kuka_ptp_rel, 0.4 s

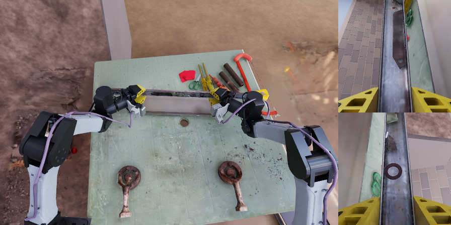R joints 15 137 79 46 -40 -85, 545 -147 83, 56 81 -17, 27 1 96, 32. L joints -14 135 73 49 36 85, 535 159 84, 61 -77 -17, -27 0 -96, 32. Camera 70 32 804, 46 1 -89, 6 -100 2

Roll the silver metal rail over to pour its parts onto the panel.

R: PTP_REL {A1 -0.05, A2 5.06, A3 0.90, A4 12.70, A5 -0.13, A6 -3.20}
R: GRIP(0.0)
L: PTP_REL {A1 0.14, A2 5.02, A3 0.61, A4 12.38, A5 0.46, A6 3.79}
L: GRIP(0.0)
